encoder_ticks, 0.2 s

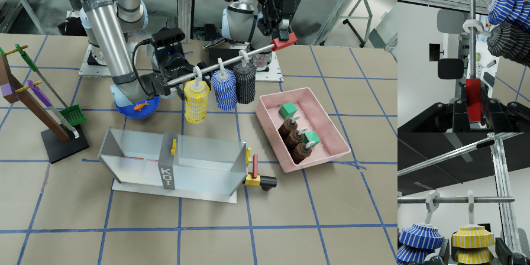R joints 116 -59 113 -255 -92 1, 546 29 415, 86 38 34, 41 -91 -4, 63. L joints -103 -66 -127 -7 108 -281, 459 215 494, 94 10 -34, -33 -11 -94, 20. Camera 874 6 796, -50 7 -87, 2 100 7
3366,1382,3335,-851,1003,2060,63,873,1297,602,1966,3276,-1149,20

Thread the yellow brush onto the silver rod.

3368,1373,3365,-875,1000,2062,78,873,1297,602,1966,3276,-1149,0
